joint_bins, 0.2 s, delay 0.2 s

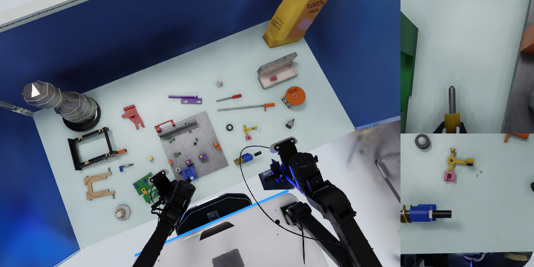R joints 9 55 60 -67 4 8, 221 -282 194, 47 -1 -88, -1 -100 0, 33. L joints -47 99 54 -29 -26 -59, 278 103 18, 46 11 -88, 24 -97 0, 10. Camera 284 -35 968, 14 -6 -99, -37 -93 0

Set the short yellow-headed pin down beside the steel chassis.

128 128 128 128 128 128 96 128 129 128 129 129 128 0
